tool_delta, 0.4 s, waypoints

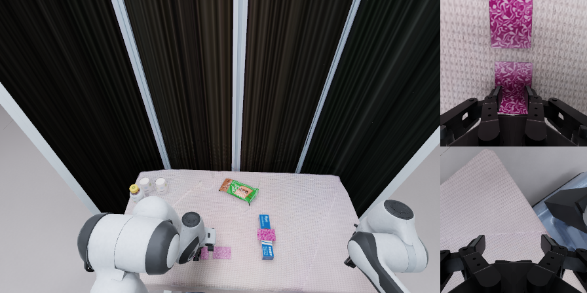R 473 905 320, 0 100 0, -60 0 -80, 81. L -118 1131 412, 0 100 1, -2 1 -100, 34. Camera 1151, -1 72 70, 100 2 0

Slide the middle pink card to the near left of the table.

R500500500500500500500 L425507500499500502501
